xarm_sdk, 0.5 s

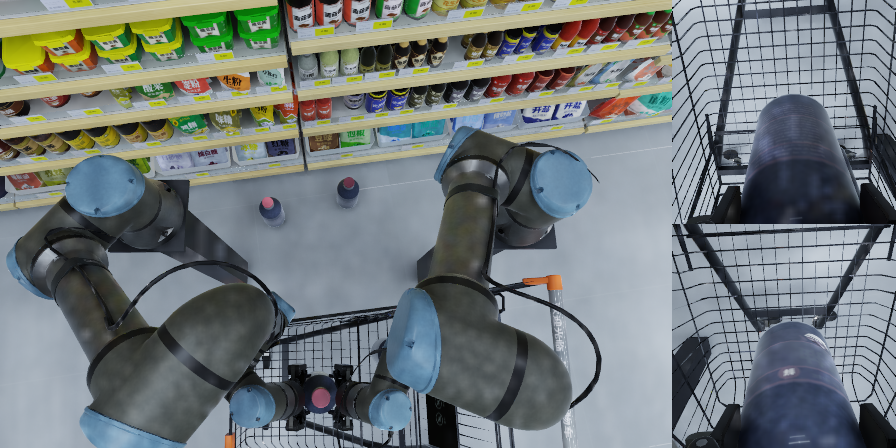R -397 4 -766, -1 35 -94, -100 2 2, 79. L -396 68 -760, -2 -28 -96, 100 -2 -1, 80. Camera -261 6 474, 23 -1 -97, -1 -100 1
right.set_servo_cartesian([-397.4, 4.3, -765.9, 178.8, 20.5, -91.7])
right.set_gripper_position(770)
left.set_servo_cartesian([-395.9, 67.5, -759.9, -179.2, 16.2, 88.8])
left.set_gripper_position(774)

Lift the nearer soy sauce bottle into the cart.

right.set_servo_cartesian([-405.3, 9.2, -796.0, 179.1, 21.1, -88.1])
right.set_gripper_position(765)
left.set_servo_cartesian([-412.6, 64.1, -788.0, -179.1, 16.7, 92.3])
left.set_gripper_position(759)
